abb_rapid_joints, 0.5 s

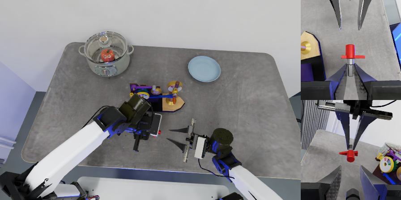R joints 23 69 26 32 -52 -31, 241 -53 193, 24 96 -14, 93 -18 34, 28. L joints -42 91 87 -61 13 58, 253 24 202, 12 -45 -88, -96 17 -22, 10. Camera 67 23 820, 46 1 -89, 5 -100 1
T_ROB_R: MoveAbsJ [22.9,68.9,25.5,32.1,-52.5,-30.8], vmax, fine, tool0;
T_ROB_R: g_MoveTo 28.0;
T_ROB_L: MoveAbsJ [-42.5,90.7,87.2,-61.3,13.4,58.2], vmax, fine, tool0;
T_ROB_L: g_MoveTo 10.0;

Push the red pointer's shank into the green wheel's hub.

T_ROB_R: MoveAbsJ [25.9,71.4,26.5,34.3,-49.7,-29.9], vmax, fine, tool0;
T_ROB_R: g_MoveTo 27.8;
T_ROB_L: MoveAbsJ [-42.4,90.7,87.2,-61.3,13.6,58.3], vmax, fine, tool0;
T_ROB_L: g_MoveTo 0.0;
